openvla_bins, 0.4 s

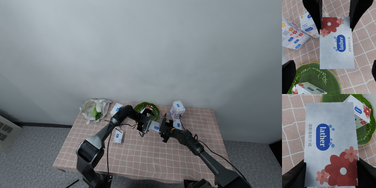R 147 243 816, -35 9 93, 37 -90 23, 54. L 60 192 789, 66 44 61, -38 90 -23, 99. Camera 962, 1 -65 -76

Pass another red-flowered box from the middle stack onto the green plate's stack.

128 128 128 128 128 128 34 128 128 128 128 128 128 255
